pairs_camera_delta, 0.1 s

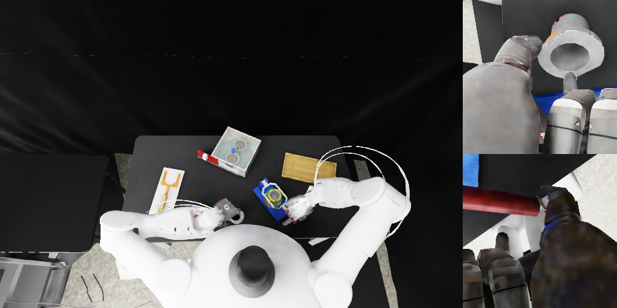R 285 301 1188, -2 50 87, 97 -19 13, 57, tips -47 -68 197, -44 -136 197, -18 -80 94, 2 -80 88, 23 -81 82. L -4 297 1187, 1 45 89, 60 -72 35, 43, tips -43 75 196, -42 126 197, -17 77 97, 3 78 91, 24 78 85. Camera 1295, -1 -45 -90

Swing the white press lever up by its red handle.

R: position x=+0 y=+5 z=+8 grip=-6 thumb thumb_x=+1 thumb_y=-2 thumb_z=+0 index index_x=+1 index_y=+2 index_z=+0 | L: position x=+0 y=+0 z=+0 grip=+3 thumb thumb_x=+0 thumb_y=+1 thumb_z=+0
